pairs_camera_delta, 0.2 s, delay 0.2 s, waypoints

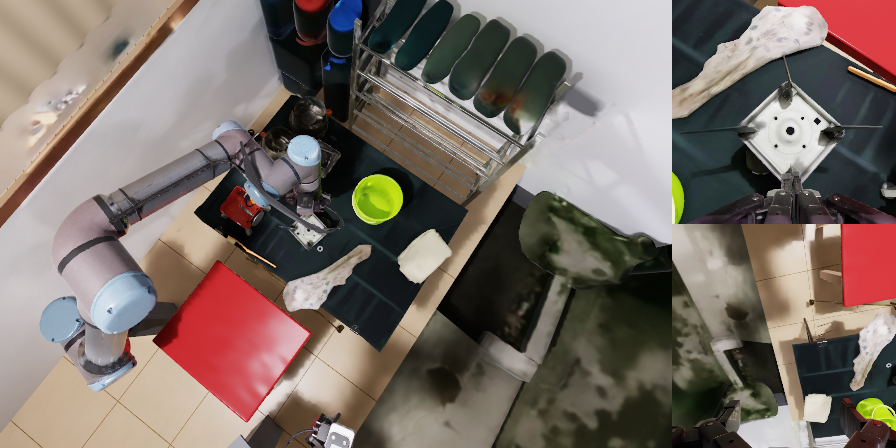R 34 418 829, 33 -10 94, -68 -71 16, 88. L -80 -43 1242, -2 41 91, -100 -5 0, 3. Camera 1299, 0 -22 -98

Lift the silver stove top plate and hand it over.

L: position x=+10 y=+50 z=-34 rotation rx=+0.0 ry=-3.1 rz=-18.3 grip=-3
